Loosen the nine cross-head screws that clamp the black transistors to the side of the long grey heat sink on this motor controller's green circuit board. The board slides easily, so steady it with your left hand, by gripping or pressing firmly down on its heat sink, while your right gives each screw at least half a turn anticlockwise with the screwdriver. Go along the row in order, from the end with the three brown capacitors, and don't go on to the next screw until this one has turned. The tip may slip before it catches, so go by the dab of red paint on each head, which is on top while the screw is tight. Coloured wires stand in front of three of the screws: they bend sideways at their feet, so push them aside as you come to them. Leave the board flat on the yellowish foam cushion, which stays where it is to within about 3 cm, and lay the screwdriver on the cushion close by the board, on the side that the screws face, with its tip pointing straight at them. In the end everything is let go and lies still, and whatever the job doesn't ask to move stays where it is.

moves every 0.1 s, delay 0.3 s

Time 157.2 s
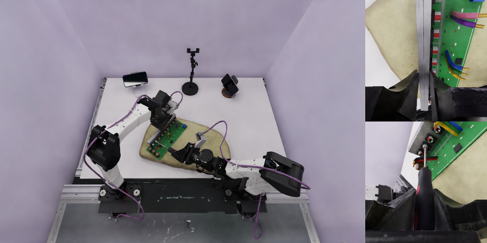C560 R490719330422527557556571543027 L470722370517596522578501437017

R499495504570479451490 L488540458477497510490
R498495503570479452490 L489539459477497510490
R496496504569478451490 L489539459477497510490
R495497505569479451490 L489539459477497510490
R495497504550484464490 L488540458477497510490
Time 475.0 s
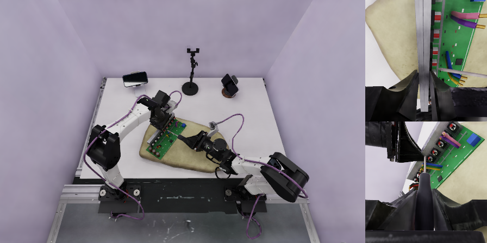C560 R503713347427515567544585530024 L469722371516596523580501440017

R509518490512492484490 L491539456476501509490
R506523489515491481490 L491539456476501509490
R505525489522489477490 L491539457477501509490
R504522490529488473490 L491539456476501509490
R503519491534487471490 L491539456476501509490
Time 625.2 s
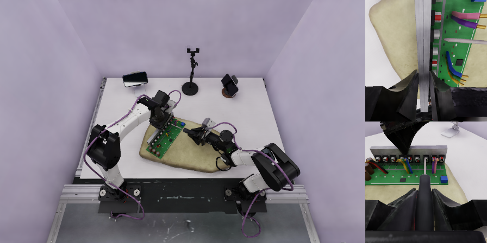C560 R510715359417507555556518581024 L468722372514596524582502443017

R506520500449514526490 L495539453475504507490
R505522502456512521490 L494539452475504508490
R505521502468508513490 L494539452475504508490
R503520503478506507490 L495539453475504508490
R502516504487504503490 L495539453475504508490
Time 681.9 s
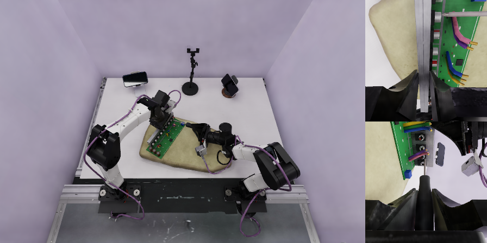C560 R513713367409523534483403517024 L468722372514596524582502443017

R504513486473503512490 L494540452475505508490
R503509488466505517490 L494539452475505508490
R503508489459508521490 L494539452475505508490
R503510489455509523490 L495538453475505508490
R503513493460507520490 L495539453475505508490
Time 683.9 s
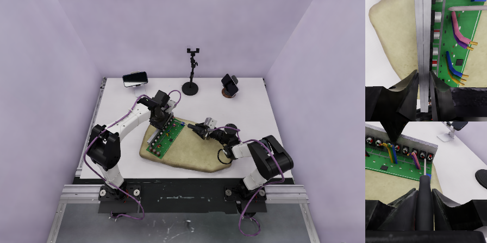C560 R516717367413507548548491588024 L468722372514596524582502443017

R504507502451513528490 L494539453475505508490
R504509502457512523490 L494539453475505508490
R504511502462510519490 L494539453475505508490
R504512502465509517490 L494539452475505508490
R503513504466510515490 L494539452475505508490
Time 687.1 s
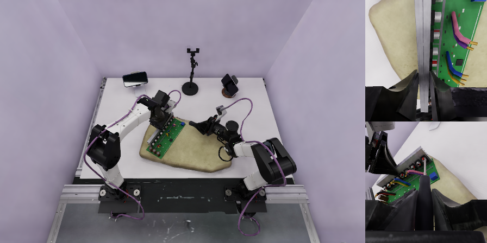C560 R518715370423510563557553562024 L468722372514596524582502443017

R494514485506493493490 L494539452475505508490
R496513488485499506490 L494539452475505508490
R498515490468505516490 L494539452475505508490
R500516491458508522490 L494539453475505508490
R501517493452511524490 L495539453475505508490
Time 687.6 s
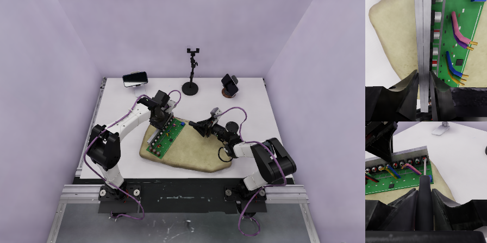C560 R517714369418507557557524579024 L468722372514596524582502443017

R502518494449512526490 L494539452475505508490
R502520497453513522490 L494539452475505508490
R502519500458512519490 L494539452475505508490
R501518501469509512490 L494539453475505508490
R499516502479506507490 L494539452475505508490
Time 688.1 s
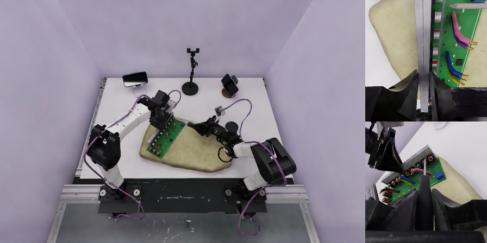C560 R515714367422510562550569553024 L468722372514596524582502443017

R497514502487503503490 L494539452475505508490
R495512502491502502490 L494539452475505508490
R494512501493500501490 L495539453475505508490
R494512500494500500490 L495539453475505508490
R494510501495500500490 L494539453475505508490
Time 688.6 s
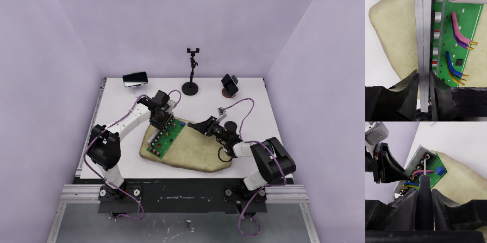C560 R515716368426516565546583532024 L468722372514596524582502443017

R494509501496500500490 L494539452475505508490
R493509500496500500490 L494539452475505508490
R493510501496500500490 L494539452475505508490
R500500500500500500490 L494539452475505508490
L494539452475505508490
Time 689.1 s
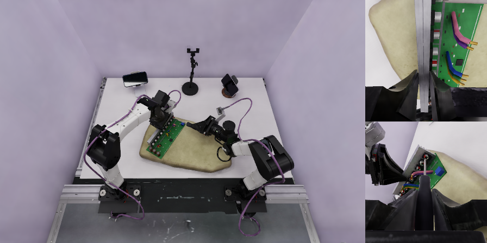C560 R514717369426517565546583531024 L468722372514596524582502443017

R501500499 L494539452475505508490
L495539453475505508490
L495539453475505508490
R504500497 L494539452475505508490
R506500495500500501490 L494539452475505508490
R505500495 L494539452475505508490
R506500493502500499490 L495539453475505508490
R507501492503499498490 L494539452475505508490
R509504490507497495490 L494539452475505508490
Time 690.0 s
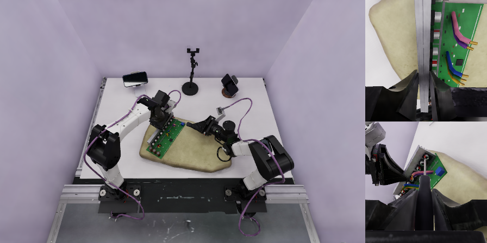C560 R514716369426516565545583531024 L468722372514596524582502443017

R509507490510496491490 L494539452475505508490
R508511491514493488490 L494539452475505508490
R506511492518492485490 L494539452475505508490
R504509493525490482490 L494539452475505508490
R502509492531488479490 L495538453475505508490
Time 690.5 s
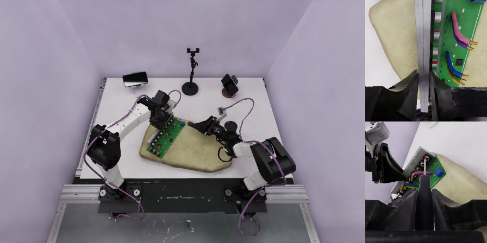C560 R516716368425514565549578540024 L468722372514596524582502443017

R501509491535487476490 L495538453475505508490
R501510491537486475490 L495539452475505508490
R500511489533487477490 L494539452475505508490
R498512487529487479490 L494539452475505508490
R498513488507494493490 L494539452475505508490
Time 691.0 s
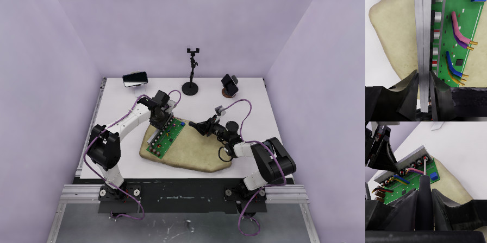C560 R517715369421509560557545569024 L468722372514596524582502443017

R500513490486501506490 L494539452475505508490
R501513492469506516490 L494539452475505508490
R502514493458509522490 L495539453475505508490
R503515494453511525490 L495539453475505508490
R503516495449513526490 L494539452475505508490
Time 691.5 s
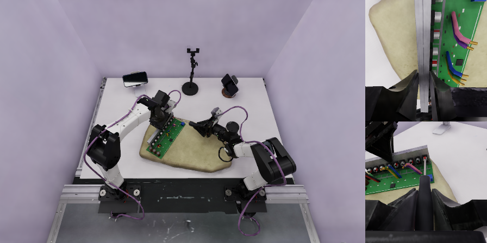C560 R517714369418507557556531577024 L468722372514596524582502443017

R502518497453513523490 L494539452475505508490
R502518500458512519490 L494539452475505508490
R501516502470509513490 L495539453475505508490
R500514504480506508490 L494539452475505508490
R498511504488504504490 L494539452475505508490
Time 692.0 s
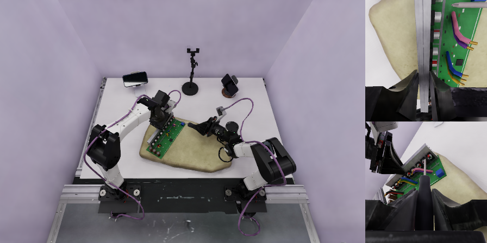C560 R516715367423513563549575544024 L468722372514596524582502443017

R497511504491503502490 L494539452475505508490
R496511503493502501490 L494539453475505508490
R495511501494501500490 L495539452475505508490
R494512501494500500490 L494539452475505508490
R494511501495500500490 L494539452475505508490
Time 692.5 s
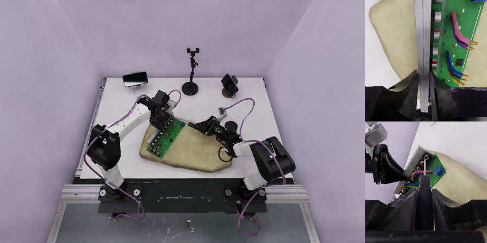C560 R516716369426515565545583532024 L468722372514596524582502443017

R494511501495500500490 L494539452475505508490
R494511501495500500490 L495539453475505508490
R493509501496500500490 L494539452475505508490
R493509501496500500490 L494539452475505508490
R493509501496500500490 L494539452475505508490
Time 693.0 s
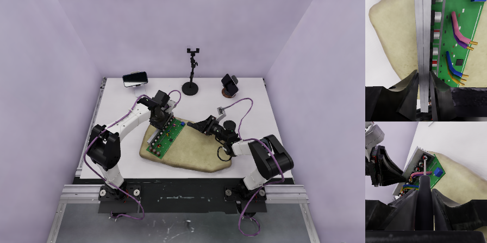C560 R515717369426517565545584530024 L468722372514596524582502443017

R494509501496500500490 L495539453475505508490
R494509501497500500490 L495539453475505508490
R493509501497500500490 L494539452475505508490
R492510502497500500490 L494539452475505508490
R500500500500500500490 L494539452475505508490
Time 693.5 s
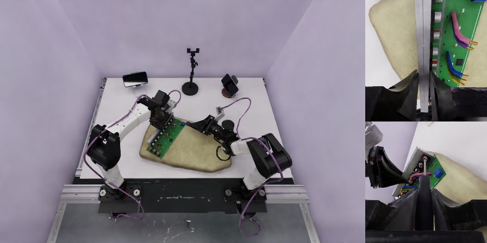C560 R514718370426517565545584530024 L468722372514596524582502443017

L494539452475505508490
L495539452475505508490
L495539452475505508490
R498502498503499498490 L495539452475505508490
R496504498507498496490 L494539452475505508490
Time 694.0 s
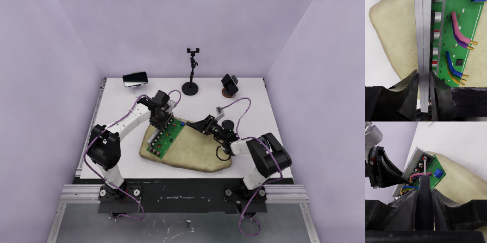C560 R514718370426517565545584530024 L468722372514596524582502443017

R495503498518495490490 L494539452475505508490
R495503498527493484490 L495539452475505508490
R495503498534491479490 L495539453475505508490
R496503498538490477490 L495539452475505508490
R496504497540489476490 L494539452475505508490
R496504497541489475490 L494539452475505508490
R496505497542489475490 L494539452475505508490
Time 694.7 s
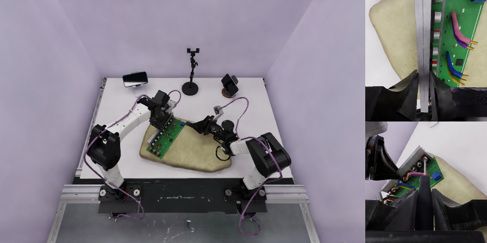C560 R513718371423512563554564554024 L468722372514596524582502444017

R497505497542489474490 L495539452475505508490
R497505497543489474490 L495539452475505508490
R497506497543489474490 L495539452475505508490
R498506498543489474490 L494539452475505508490
R498506498543489474490 L494539452475505508490
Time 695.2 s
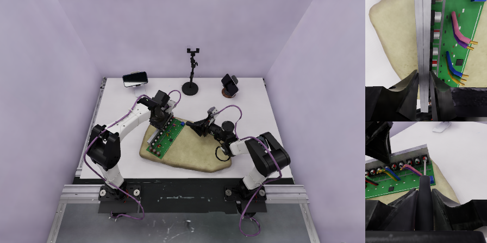C560 R513717371417507556556517581024 L468722372514596524583502444017

R498506498543489474490 L495539452475505508490
R498507499543489474490 L495539452475505508490
R498507499543489474490 L495539452475505508490
R498507500543490474490 L494539452475506508490
R499506500543490474490 L494539452475506508490
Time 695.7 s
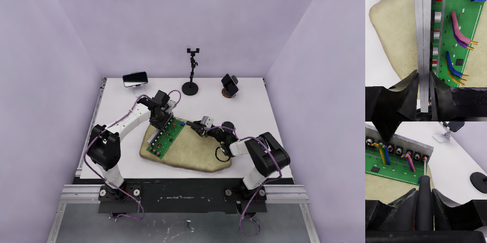C560 R514717371412508546540462583024 L468722372514596524583502444017

R500506500543490474490 L495539452475506507490
R500506500543490474490 L495539452475506507490
R500505500543490474490 L495538452475506507490
R500505501543490474490 L495538453475506507490
R500505502542490474490 L495538453475506507490
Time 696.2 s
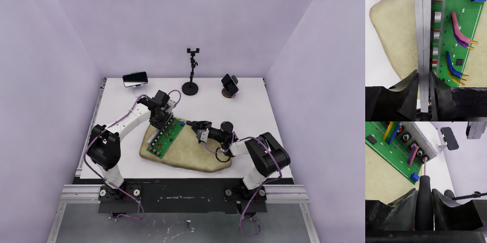C560 R513717371408513538512419558024 L468722372514596524583502444017

R498505503542490475490 L495538453475506507490
R498504503541489475490 L495539452475506507490
R498503504530492481490 L495539452475506507490
R498502504519495488490 L495539452475506507490
R498502504510497493490 L495538453475506507490
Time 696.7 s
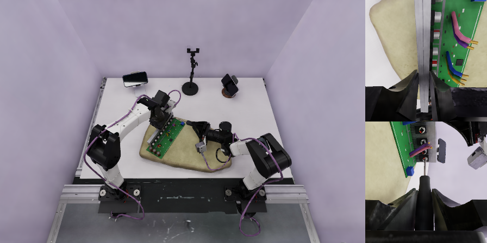C560 R513717371409522534481403512024 L468722372514596524583502444017

R498501503505498496490 L495538453475506507490
R500500500500500500490 L495538453475506507490
R500500500500500500490 L495539452475506507490
L495539452475506508490
L495539452475506507490
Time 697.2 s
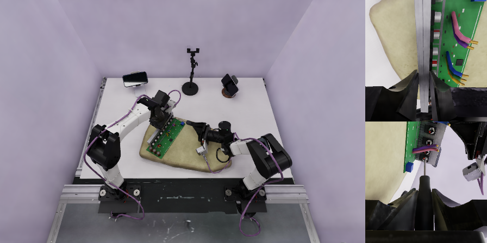C560 R513717371409525534471404495024 L468722372514596524583502444017

L495538453475506507490
L495539452475506507490
L495538453475506507490
L495538452475506507490
L495538453475506507490
L495539452475506507490
L495538453475506507490
L495538452475506507490
R502498500495500501490 L495538453475506507490
R503495499491501502490 L495539452475506507490
R504493499487501502490 L495538452475506507490
R505494496489500502490 L495538452475506507490
R508495494491500502490 L495538453475506507490
R500500500500500500490 L495538453475506508490
R500500500500500500490 L495539453475505508490
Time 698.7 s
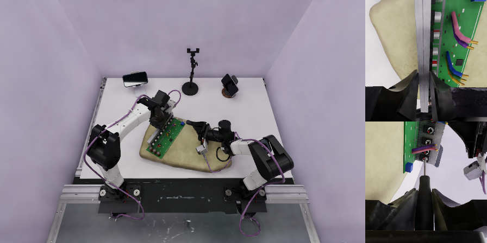C560 R513716371410527533472404503024 L468722372514596524583502444017

L494540453475505508490
L493539452475505508490
R503499501496501503490 L493539452475505508490
R506499500492501506490 L494539453475505508490
R506499499491501507490 L494539453475505508490
R508498498493500506490 L494539453475505508490
R510498496495500505490 L493539452475505508490
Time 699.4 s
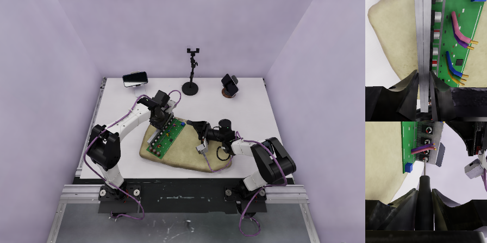C560 R514715371410528533473404507024 L468722372515596524582502443017

R510497495497500504490 L493539453475505508490
R510500493497500503490 L493539453475505508490
R510503492497500502490 L494539453475505508490
R509505491496500502490 L493539453475505508490
R507509489495499502490 L493539453475505508490
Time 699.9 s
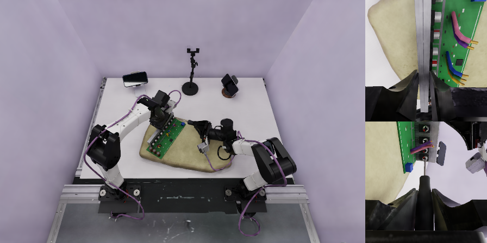C560 R516715371409525532478403515024 L468722372515596524582502443017

R503515487488500504490 L493539453475505508490
R501517488483501506490 L493539453475505508490
R499517489481501507490 L493539453475505508490
R499517489468504515490 L493539453475505508490
R500518490454508522490 L493539453475505508490
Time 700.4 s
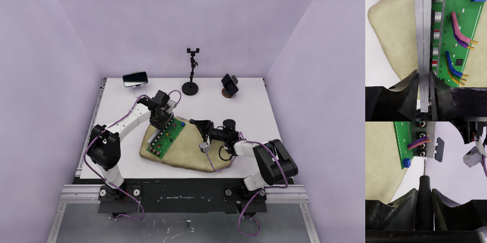C560 R518714371409522535482403517024 L468722372515596524582502443017

R501518490443511528490 L493539453475505508490
R500515490438512532490 L493539453475505508490
R500513490445510528490 L493539453475505508490
R501513491452508524490 L493539453475505508490
R502513492452508524490 L493539453475505508490
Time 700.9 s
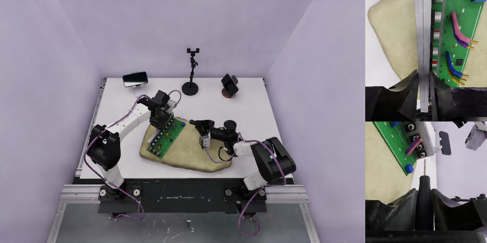C560 R517715371408514537510417555024 L468722372515596524582502443017

R503513493449510525490 L493539453475505508490
R504515494445512527490 L493539453475505508490
R504515495442513528490 L493539453475505508490
R505515496441514528490 L493539453475505508490
R506516496440514529490 L493539453475505508490
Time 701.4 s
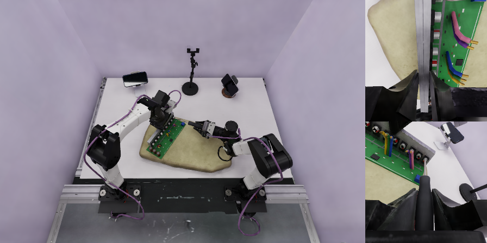C560 R516715370409506542537463585024 L468722372515596524582502443017

R506515497448513525490 L493539453475505508490
R506515497455511521490 L493539453475505508490
R505516497461509518490 L493539453475505508490
R505517497464508516490 L493539453475505508490
R505518497465508515490 L493539453475504508490
